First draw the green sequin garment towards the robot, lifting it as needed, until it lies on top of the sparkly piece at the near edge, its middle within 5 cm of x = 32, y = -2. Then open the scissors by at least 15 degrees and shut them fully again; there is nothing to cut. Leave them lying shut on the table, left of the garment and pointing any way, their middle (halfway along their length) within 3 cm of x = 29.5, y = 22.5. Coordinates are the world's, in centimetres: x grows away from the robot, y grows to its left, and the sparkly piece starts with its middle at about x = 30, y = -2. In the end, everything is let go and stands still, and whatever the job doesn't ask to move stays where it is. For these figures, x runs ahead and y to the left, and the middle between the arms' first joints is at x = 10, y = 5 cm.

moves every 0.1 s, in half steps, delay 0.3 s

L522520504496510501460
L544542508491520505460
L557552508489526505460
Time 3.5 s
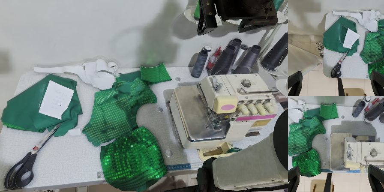C550 R550559351492590544598499520098 L417557328492588547598499518098

L559550510492528507461
L555544511495528510471
L553542509495528510490
L555544511495528510500
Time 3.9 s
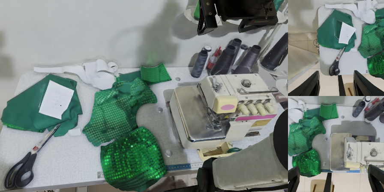C550 R550559351492590544598499520098 L424565329497591542600500508040

L553546511494528508500
L553546511494528508500
L554548513492528509500
L556554514490530509500
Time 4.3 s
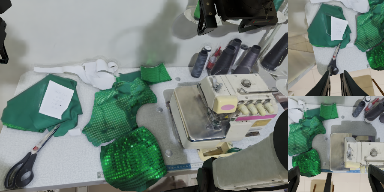C550 R550559351492590544598499520098 L434574331500593536600503491021

L555556515490528507500
L554558513488528508500
L556558513490528507500
L556556513490528507500
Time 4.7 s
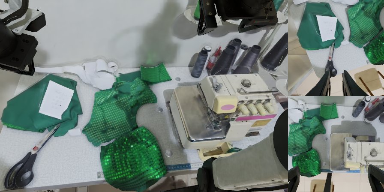C550 R550559351492590544598499520098 L444582333503595531597505475021

L555558511488530508500
L556558513488530508500
L555558511488530508500
L557560510488530508500
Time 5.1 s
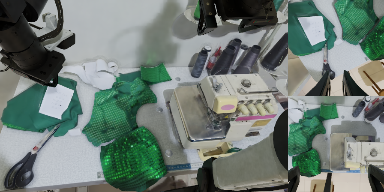C550 R550559351492590544598499520098 L454592335504597524592506460021

L557560508488532508500
L555558509488530508500
L557560508488530508500
L557560508488532508500
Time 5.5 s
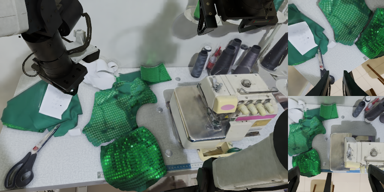C550 R550559351492590544598499520098 L463601337504598517584506446021

L557552510489530505500
L558548514489532505500
L564546519491532505500
L563546517489532505500
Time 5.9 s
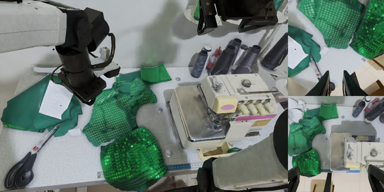C550 R550559351492590544598499520098 L473612338503600509574504433021

L560556511489530505500
L553560509487528506500
L548558507488526503500
L537542504490522503500
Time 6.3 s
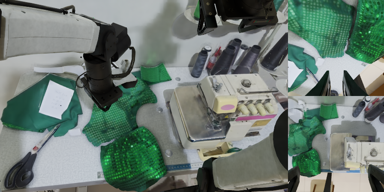C550 R550559351492590544598499520098 L483622341500600503562502422021

L525536501494514500500
L519530501496508499500
L515532500
L513534496
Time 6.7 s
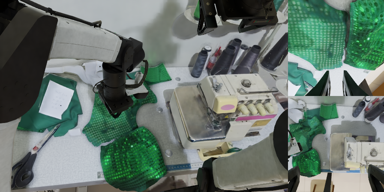C550 R550559351492590544598499520098 L489631342498600498553500415021

L512532492
L510528491494502500500
L507528488494502502500
L504528484492502502500
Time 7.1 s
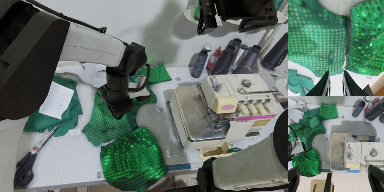C550 R550559351492590544598499520098 L491635344498600500551501414021

L503530482492502502500
L501528483490500503500
L499524482490500503500
L499518482490500503500
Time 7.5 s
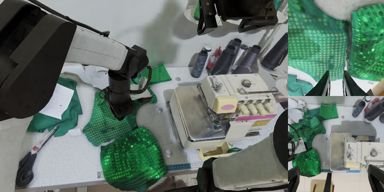C550 R550559351492590544598499520098 L493638345499600501551501414021

L499512482492500502500
L499510482492500502500
L498512480490500503500
L496510480490500503500
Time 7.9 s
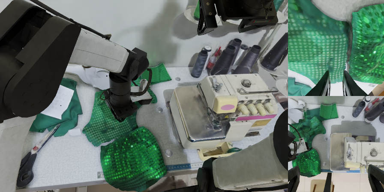C550 R550559351492590544598499520098 L493640345499600501550501414021

L496510480490500503500
L497506482492500502500
L496504487494500502500
L498502492
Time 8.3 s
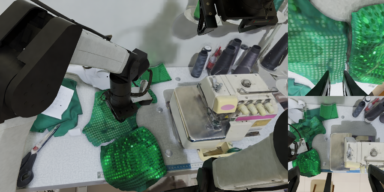C550 R550559351492590544598499520098 L493641345499600500550501413021

L499500496
hold
hold
hold
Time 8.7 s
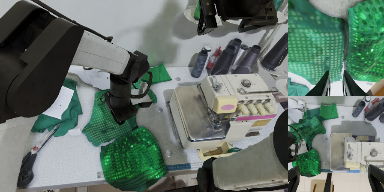C550 R550559351492590544598499520098 L493641343498600497550499413021

hold
L511526501
L521548502
L528560502
L527554507503502497500
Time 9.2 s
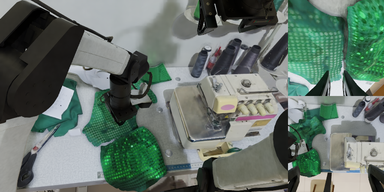C550 R550559351492590544598499520098 L493642342498600497550498414021

L522538512507502496500
L519528515507500496500
L515526514507500496500
L512524511505500496500
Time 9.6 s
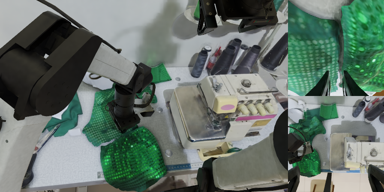C550 R550559351492590544598499520098 L495651341496600494549497413021

L510516512505500496500
L509514510505500496500
L509516508
L506518507
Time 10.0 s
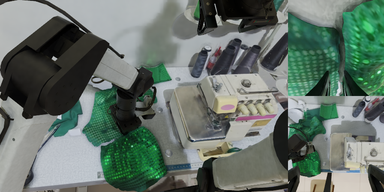C550 R550559351492590544598499520098 L497655341497600495549497413021

L506520505
L506516505
L506508505
L506508505
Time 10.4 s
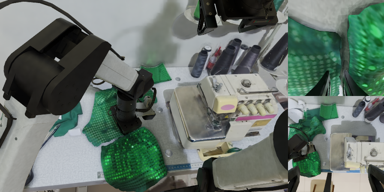C550 R550559351492590544598499520098 L497657342497600496549498413021

L506508505
L506508505
L506508505
L504506505
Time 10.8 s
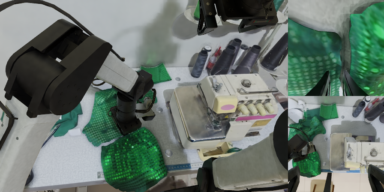C550 R550559351492590544598499520098 L497657342497600496549498413021

L504506505
L503506503
L503504503
L501504502
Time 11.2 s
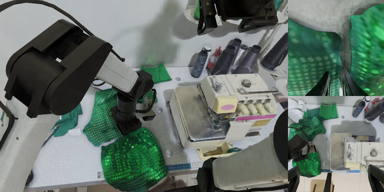C550 R550559351492590544598499520098 L497658342498600496549498413021

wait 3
L500502500500500500480
L500502500500500500480
L499504498500500500492
L496502499499500502492
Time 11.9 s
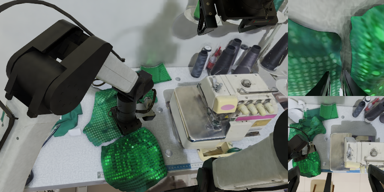C550 R550559351492590544598499520098 L498658342498600497549498413015

L496502499499500502492
L496502499
hold
hold
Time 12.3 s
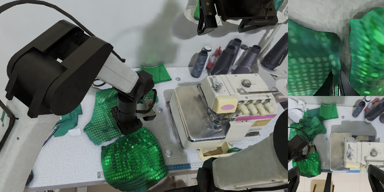C550 R550559351492590544598499520098 L498658342498600497549498413009

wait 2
L498462501
L496422501
L498384501
L498346501
L502358508
L502350506
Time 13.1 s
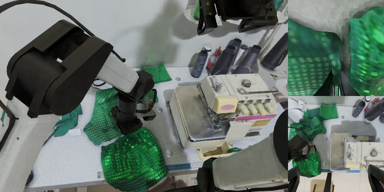C550 R550559351492590544598499520098 L498657342497600496549498413009

L494350493
L491340484
L492324479
L492358479
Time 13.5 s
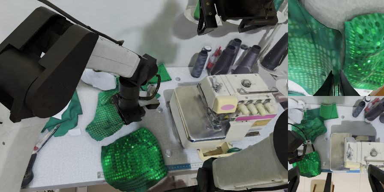C550 R550559351492590544598499520098 L499642344498600497549498413009

L489360470
L487360462
L486378469
L486398475
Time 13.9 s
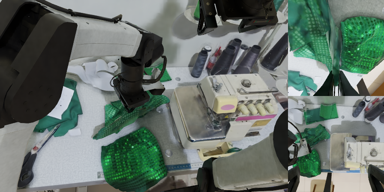C550 R550559351492590544598499520098 L500625344499600498548499412009

L483426478
L482442482
L488444487
L488444489
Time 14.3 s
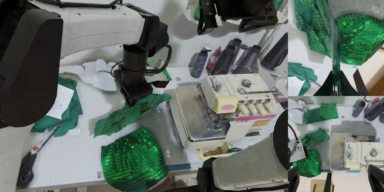C550 R550559351492590544598499520098 L501616342497600496548498412009

L491448492505498496492
L494458495505498496492
L495478497
hold
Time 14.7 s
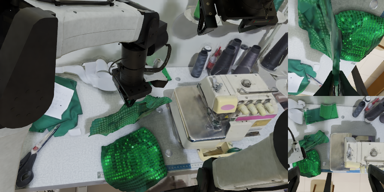C550 R550559351492590544598499520098 L500613340497600495549497413009

L498508501
L499508502
L501508502
L501508502
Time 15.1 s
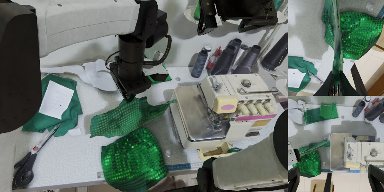C550 R550559351492590544598499520098 L499608339498600497549498413009

L501508502
L501508502
L501508502
L501508502
L501508502
L513510473
L523512445
L527510429
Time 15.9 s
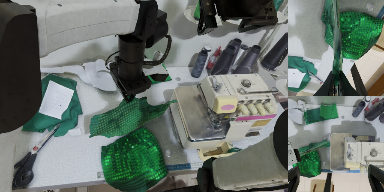C550 R550559351492590544598499520098 L499608339498600497549498413009

L529512429
L527516442508498493492
L516512464508496493492
L514530477508496493492
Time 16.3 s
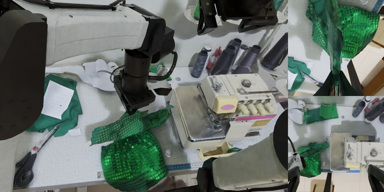C550 R550559351492590544598499520098 L502613331495600494548497412009

L514546485508496493492
L511542488508496493492
L516544483508498493492
L519550480508498491492
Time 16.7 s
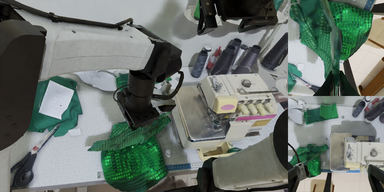C550 R550559351492590544598499520098 L504619323495600494548497412009

L516540483507498494492
L518544476507498494492
L522550475507498494492
L515544475505498496492
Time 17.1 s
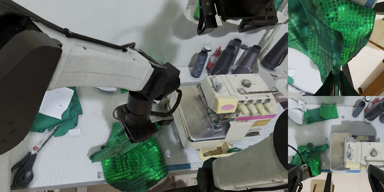C550 R550559351492590544598499520098 L504629319495600495548498413009

L513546475
L514548477503498497492
L509542481
L508542477
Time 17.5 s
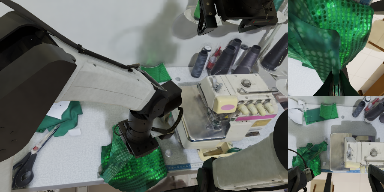C550 R550559351492590544598499520098 L506636314496600496548498412009

L507536481
L506536479
L503530482
L502528485
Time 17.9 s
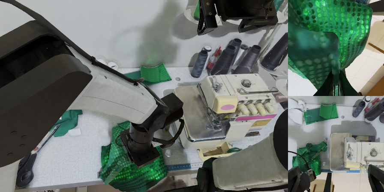C550 R550559351492590544598499520098 L508642310497600497548499412009

L500524487
L500524487
L500522485
L498522486
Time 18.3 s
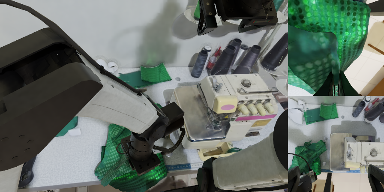C550 R550559351492590544598499520098 L509646308498600497548499413009

L498522486
L497520488
L497514490
L496508493
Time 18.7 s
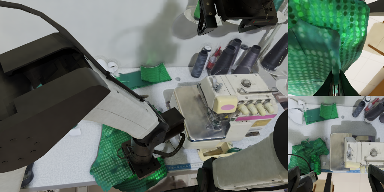C550 R550559351492590544598499520098 L509648306498600498549499413009

L496506493
L494506493
L494506493
L494506493
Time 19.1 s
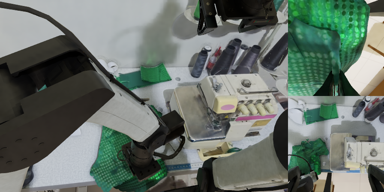C550 R550559351492590544598499520098 L509650306498600498549499413009

L496504495
L498502499
hold
hold
